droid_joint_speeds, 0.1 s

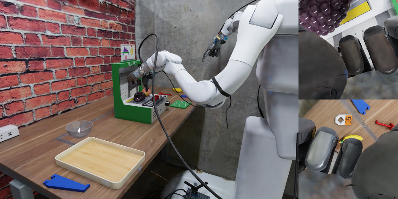R joints -150 -56 108 -134 47 -63 20, 319 -529 325, 30 49 -82, -27 87 42, 94, tips -33 -104 249, -34 -216 249, -3 -137 150, 18 -140 143, 34 -152 127. L joints 38 21 32 -116 71 37 -46, 596 60 159, 9 -25 -96, 95 30 1, 87, tips -57 118 239, -59 219 238, -19 146 142, 0 150 132, 19 159 122. Camera 42 970 418, 45 -85 -28, -88 -47 0

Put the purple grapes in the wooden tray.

[0.00, 0.00, 0.00, 0.00, 0.00, 0.00, 0.00, 0.00, 0.000, 0.000, 0.000, 0.000, 0.000, 0.000, 0.000, 0.000, 0.000, 0.000, 0.000, 0.000, 0.000, 0.000, 0.000, 0.11, -0.04, 0.02, 0.21, -0.07, -0.07, 0.31, 0.04, 0.000, 0.000, 0.000, 0.000, 0.000, 0.000, 0.000, 0.000, 0.000, 0.000, 0.000, 0.000, 0.000, 0.000, 0.000]
